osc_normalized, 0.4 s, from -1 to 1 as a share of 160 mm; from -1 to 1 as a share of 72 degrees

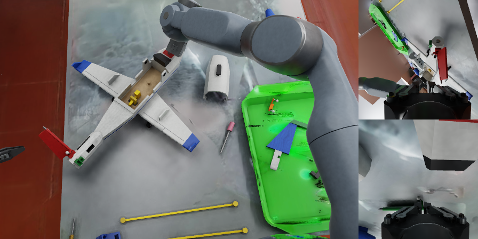R 752 -320 19, 42 -50 -76, 82 57 7, 4. L 470 279 202, 15 -93 -33, 62 35 -70, 16. Camera 113 41 900, 38 -16 -91, -38 -92 0

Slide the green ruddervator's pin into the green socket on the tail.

[-0.007, 0.015, 0.150, 0.002, 0.000, 0.001, 1.00, -0.038, -0.169, 0.027, 0.014, -0.083, -0.092, 0.67]
